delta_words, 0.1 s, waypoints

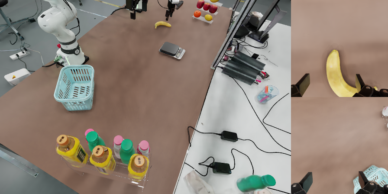R -5 356 701, 4 100 -6, -51 -2 -86, 88. L 286 797 1534, -1 100 1, -51 0 -86, 87. Camera 881, 5 81 58, 100 -7 0

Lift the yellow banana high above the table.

L down 31 away 4 cw 1 close 18
